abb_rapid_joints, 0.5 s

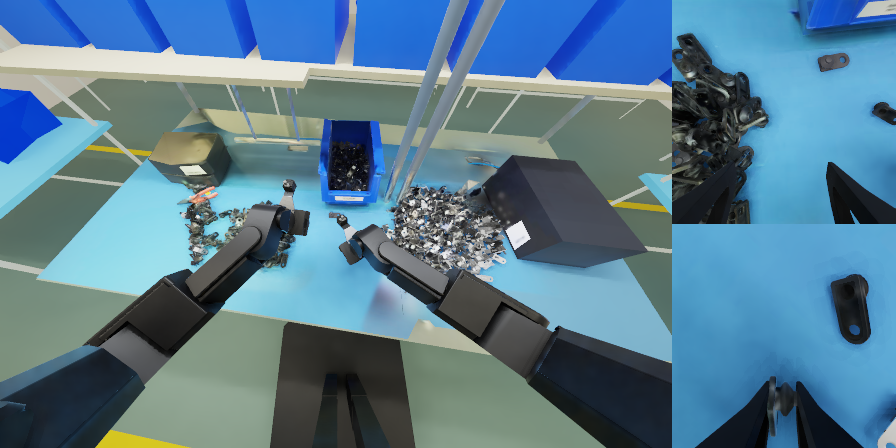R joints -16 15 55 -91 -25 -18 73, 445 -26 38, 19 18 -97, 56 -83 -5, 17. L joints 14 -27 -41 107 30 33 -68, 506 140 130, 45 -18 -87, -21 -97 9, 61. Torso joints 17. Base. Camera 217 26 625, 50 0 -87, -1 -100 0
T_ROB_R: MoveAbsJ [-15.7,15.1,54.5,-91.2,-24.9,-18.4,72.7], vmax, fine, tool0;
T_ROB_R: g_MoveTo 16.6;
T_ROB_L: MoveAbsJ [13.8,-26.6,-41.1,106.7,30.2,32.8,-68.2], vmax, fine, tool0;
T_ROB_L: g_MoveTo 60.9;
Set_torso [17.4];
Set_base [0.0,0.0,0.0];

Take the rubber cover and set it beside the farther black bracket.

T_ROB_R: MoveAbsJ [-16.1,14.0,55.7,-88.7,-23.3,-19.6,74.0], vmax, fine, tool0;
T_ROB_R: g_MoveTo 35.6;
T_ROB_L: MoveAbsJ [18.4,-25.0,-46.6,103.1,25.4,39.4,-73.6], vmax, fine, tool0;
T_ROB_L: g_MoveTo 61.8;
